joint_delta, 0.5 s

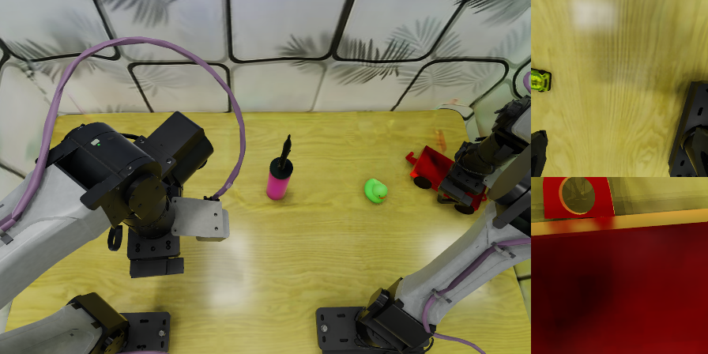R joints -39 121 79 -49 1 89, 289 -467 14, -2 0 -100, -79 61 2, 89. L joints -38 70 60 -81 0 47, 141 119 171, 0 0 -100, -100 -8 0, 89. Camera 6 -2 700, 40 -6 -91, -3 -100 5

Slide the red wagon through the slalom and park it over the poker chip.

R485502510492493499501 L500500500500500500501
